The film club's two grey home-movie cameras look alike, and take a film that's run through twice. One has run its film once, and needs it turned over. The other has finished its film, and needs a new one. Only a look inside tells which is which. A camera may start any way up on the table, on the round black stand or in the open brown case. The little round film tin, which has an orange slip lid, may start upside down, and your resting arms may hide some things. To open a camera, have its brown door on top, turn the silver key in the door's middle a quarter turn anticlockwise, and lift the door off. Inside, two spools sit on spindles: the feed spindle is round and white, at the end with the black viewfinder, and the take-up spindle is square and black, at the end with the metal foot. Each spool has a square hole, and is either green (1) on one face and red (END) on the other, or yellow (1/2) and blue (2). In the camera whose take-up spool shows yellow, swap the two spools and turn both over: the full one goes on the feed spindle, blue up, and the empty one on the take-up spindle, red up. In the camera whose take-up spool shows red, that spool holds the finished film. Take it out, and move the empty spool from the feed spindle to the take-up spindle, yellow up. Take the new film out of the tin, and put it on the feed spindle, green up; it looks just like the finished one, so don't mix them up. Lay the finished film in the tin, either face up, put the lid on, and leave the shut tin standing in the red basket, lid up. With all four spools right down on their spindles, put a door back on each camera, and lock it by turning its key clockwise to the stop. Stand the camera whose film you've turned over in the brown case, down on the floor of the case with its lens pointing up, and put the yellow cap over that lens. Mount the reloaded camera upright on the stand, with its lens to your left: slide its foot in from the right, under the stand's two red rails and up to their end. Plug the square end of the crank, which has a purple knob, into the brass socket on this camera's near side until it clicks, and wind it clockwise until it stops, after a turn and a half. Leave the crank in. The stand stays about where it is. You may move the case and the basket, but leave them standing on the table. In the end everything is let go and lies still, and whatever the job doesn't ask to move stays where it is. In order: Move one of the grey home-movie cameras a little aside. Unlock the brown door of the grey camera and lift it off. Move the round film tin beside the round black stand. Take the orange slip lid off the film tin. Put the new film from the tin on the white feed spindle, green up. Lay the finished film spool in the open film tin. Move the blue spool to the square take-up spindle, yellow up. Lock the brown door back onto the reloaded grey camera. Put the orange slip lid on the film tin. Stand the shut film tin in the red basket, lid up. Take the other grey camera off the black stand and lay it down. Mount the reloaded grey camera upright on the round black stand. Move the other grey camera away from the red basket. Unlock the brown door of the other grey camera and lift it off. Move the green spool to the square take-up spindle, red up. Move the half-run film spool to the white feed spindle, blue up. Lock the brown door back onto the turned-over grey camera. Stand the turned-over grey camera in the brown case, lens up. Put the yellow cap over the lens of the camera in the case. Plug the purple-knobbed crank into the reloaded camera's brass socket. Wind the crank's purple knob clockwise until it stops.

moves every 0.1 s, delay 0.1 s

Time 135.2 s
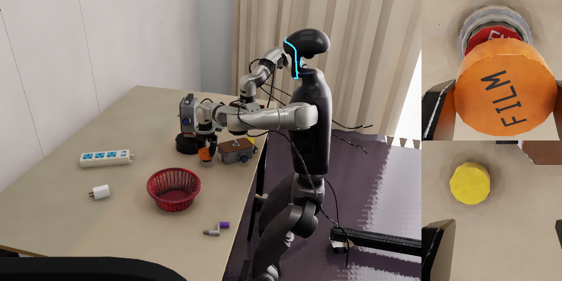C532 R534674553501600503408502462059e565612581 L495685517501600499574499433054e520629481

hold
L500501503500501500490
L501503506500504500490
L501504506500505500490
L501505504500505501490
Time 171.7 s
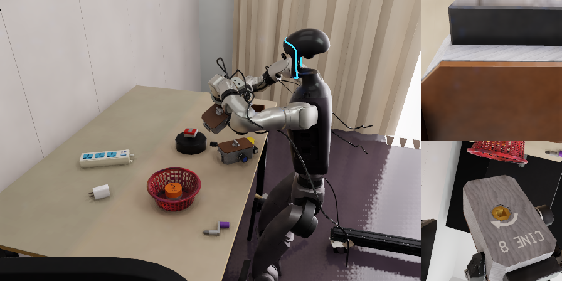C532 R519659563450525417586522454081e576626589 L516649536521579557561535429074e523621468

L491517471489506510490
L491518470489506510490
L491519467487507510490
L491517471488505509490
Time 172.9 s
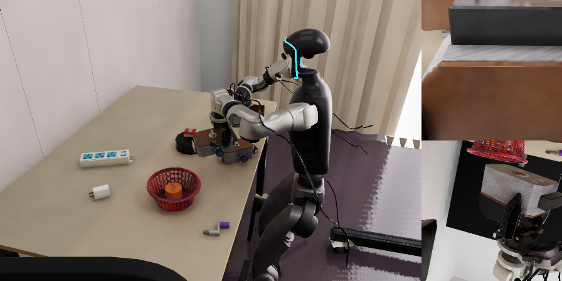C532 R519659563450525418586521454081e576626589 L510665507506598519528516406074e528622458

L495534484488505503490
L495532489490503503490e496504505
L495529493492501503490e496503506
L497528494492501502490
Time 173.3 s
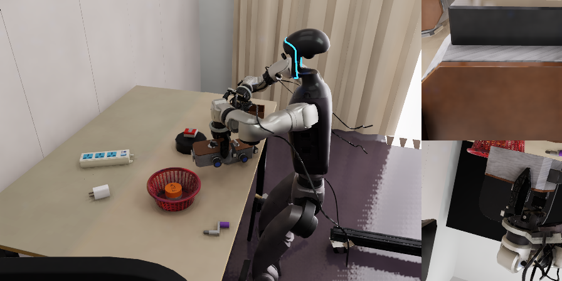C532 R519659563450525418586521454081e576626589 L509675504504600508520507402074e527624459

L497524494493500502490
L496520495494500502490
L496517495495499502490
L496514495496499502490
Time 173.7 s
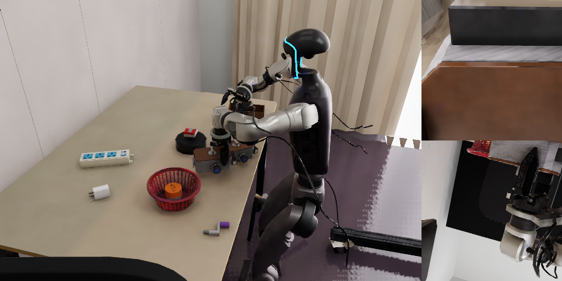C532 R519659563450525417586521454081e576626589 L509682504503600503517503401074e526626461

L496512494496498502490
L497511495497498502490
L497511495497498501490
L497512495498498501490
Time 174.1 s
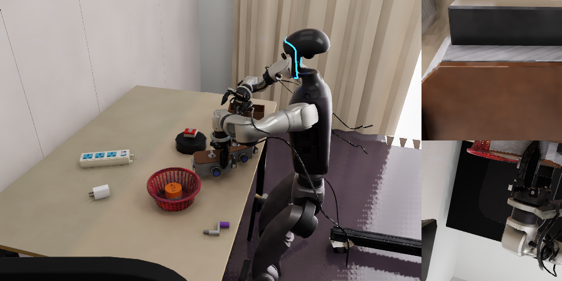C532 R519659563450526417586521454081e576626589 L509685504502600502517501401074e525627462

L498510496
L497507495498498501490
L497504495497498501490
L497504495497498501490
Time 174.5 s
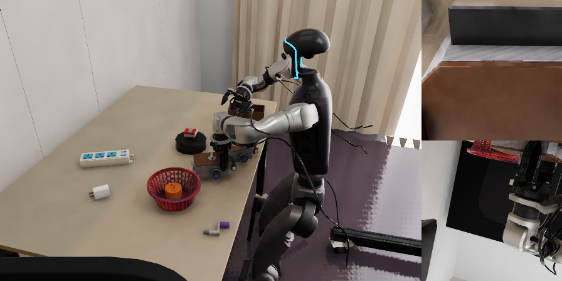C532 R519659563450526417586521454081e576626589 L509686504502600502517502402074e525628462

L497504495497498501490
L497503495
L498502496
L499501498
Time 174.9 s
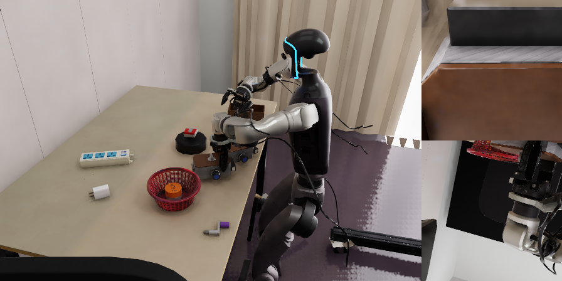C532 R519659563450526417586521454081e576626589 L509687503502600501518501402074e525628462

hold
hold
hold
hold
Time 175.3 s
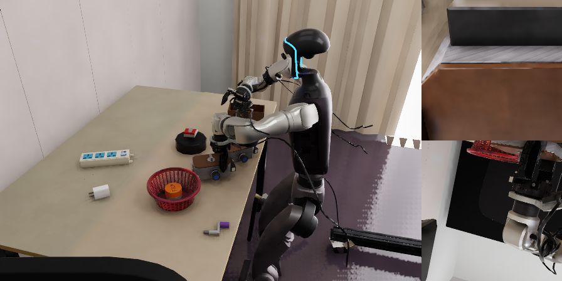C532 R519659563450526417586521454081e576626589 L508687503501600500519500402074e525628462

L500503500
L500506500
L501506500
L500507500
L500507500
L500506501
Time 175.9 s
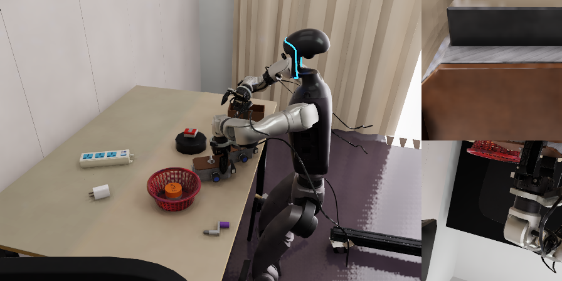C532 R519659563450526417586521454081e576626589 L509690502502600499519499402074e525629463

L500506501
L501508501
L501508500
L500500500
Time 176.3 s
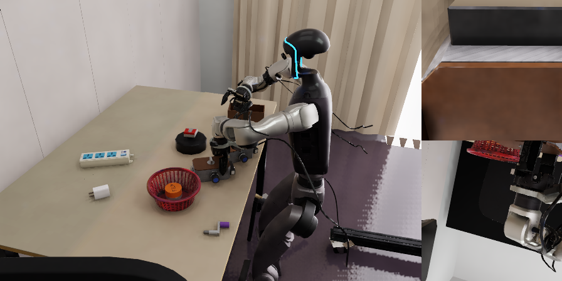C532 R519659563450526417586521454081e576626589 L508690502501600499518499402074e525630463

hold
L502500500
hold
hold
L500500500500500500514
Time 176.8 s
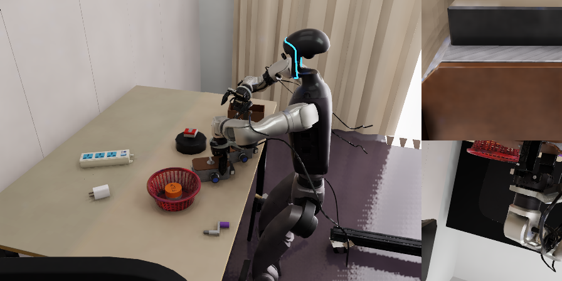C532 R519659563450526417586521454081e576626589 L508690503501600500518499402074e525630463

L500500499500500500509
L500500499500500500508
hold
hold
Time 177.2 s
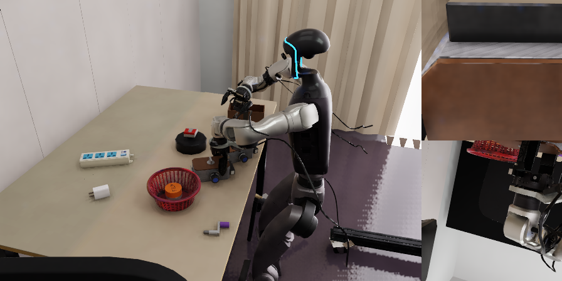C532 R519659563450526417586521454081e576626589 L508690502500600499519499402081e525629463

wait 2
L501498500
L501496500
L501482501
L501469501
L506461508503498498500
L512460515505497495500
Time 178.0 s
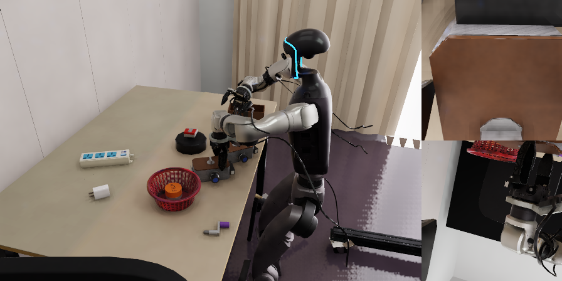C532 R519659563450526417586521454081e576626589 L507681503500600500519500402081e525626462

L519469525507495493500
L523477530507494491500
L525483533507493490500
L516488522505495493500
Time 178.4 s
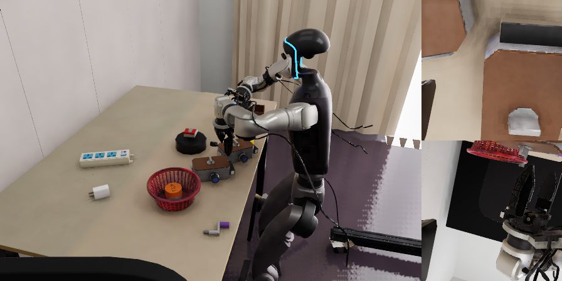C532 R519659563450526417586521454081e576626589 L514672512508599508525506403081e524623465

L516493522503495494500
L519497527502494493500e493495520
L522497532501493492500e492494526
L516500521500493494500
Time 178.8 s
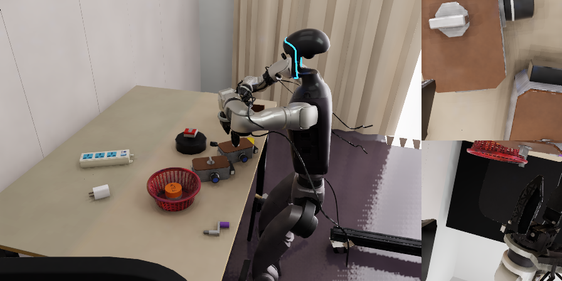C532 R519659563450526417586521454081e576626589 L521670522515598512531507405081e522622470

L514505516499494495500
L511506515498495497500
L511506516498496497500
L507505512498496498500
